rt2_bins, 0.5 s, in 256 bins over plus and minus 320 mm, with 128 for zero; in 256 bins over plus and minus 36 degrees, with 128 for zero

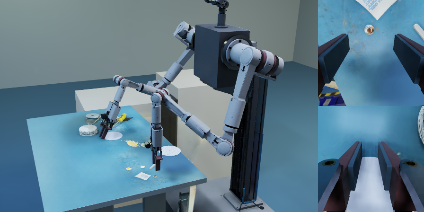R 592 -207 18, 45 8 -89, 18 -98 0, 20. L 448 279 59, 0 0 -100, -13 -99 0, 54. Camera 945 1676 883, -32 -88 -34, -94 34 0

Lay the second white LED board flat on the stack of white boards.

0 117 126 128 129 126 122 191 128 128 128 128 128 128 73
